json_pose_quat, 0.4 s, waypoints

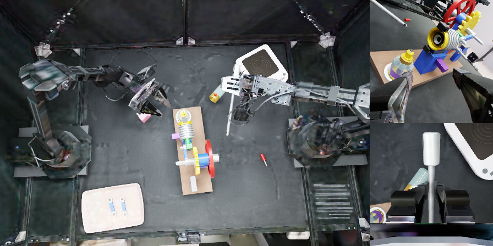R 202 -172 117, 35 12 -93, -11 -98 -16, 6. L 127 92 107, -61 -78 -15, -71 46 53, 54. Camera -158 24 1053, 23 -1 -97, -4 -100 0
{"right": {"position": [0.202, -0.172, 0.117], "rotation": [0.071, -0.980, 0.066, -0.175], "gripper": 0.006}, "left": {"position": [0.127, 0.092, 0.107], "rotation": [0.643, 0.508, -0.562, 0.109], "gripper": 0.054}}

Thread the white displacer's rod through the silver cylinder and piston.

{"right": {"position": [0.250, -0.149, 0.133], "rotation": [0.171, -0.952, 0.093, -0.238], "gripper": 0.000}, "left": {"position": [0.125, 0.095, 0.104], "rotation": [0.646, 0.512, -0.557, 0.103], "gripper": 0.055}}
